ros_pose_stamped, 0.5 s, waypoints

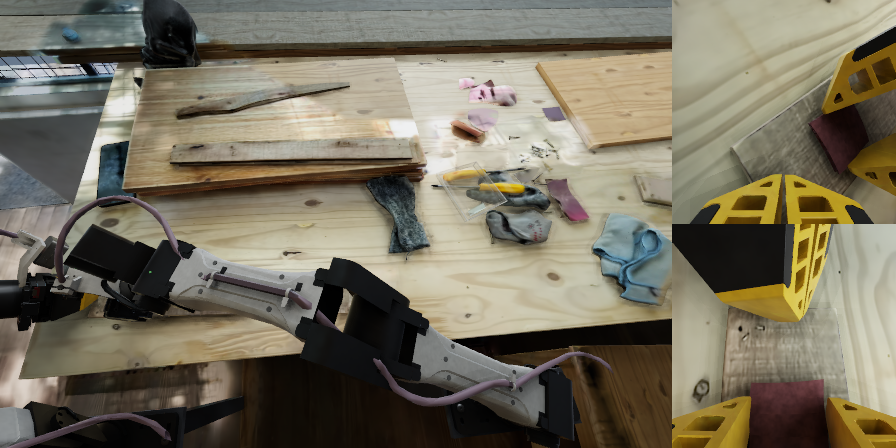R 222 321 23, 7 67 -74, 99 -11 0, 37. L 228 383 23, 19 -69 -70, -51 -68 53, 0. Camera 65 -11 577, 43 -7 -90, -9 -100 4
right_pose: {position: {x: 0.2219, y: 0.3209, z: 0.0228}, orientation: {x: -0.694, y: -0.624, z: -0.266, w: 0.240}}
right_gripper: {position: 0.0370}
left_pose: {position: {x: 0.2281, y: 0.3828, z: 0.0234}, orientation: {x: 0.896, y: -0.213, z: 0.187, w: 0.342}}
left_gripper: {position: 0.0000}

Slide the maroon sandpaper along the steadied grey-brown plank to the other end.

right_pose: {position: {x: 0.2194, y: 0.2684, z: 0.0239}, orientation: {x: -0.700, y: -0.629, z: -0.250, w: 0.226}}
right_gripper: {position: 0.0323}
left_pose: {position: {x: 0.2233, y: 0.3853, z: 0.0125}, orientation: {x: 0.897, y: -0.221, z: 0.182, w: 0.335}}
